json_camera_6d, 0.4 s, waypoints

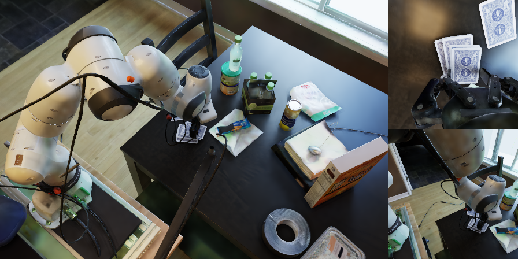R 13 1 1370, -1 54 84, 29 -80 52, 70. Camera 1171, 0 -54 -84
{"arm": {"position": [0.013, 0.001, 1.370], "rotation": [-0.957, -0.250, 0.150, 0.291, -0.803, 0.520], "gripper": 0.070}}

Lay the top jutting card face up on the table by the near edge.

{"arm": {"position": [0.013, 0.001, 1.371], "rotation": [-0.957, -0.245, 0.157, 0.291, -0.803, 0.520], "gripper": 0.064}}
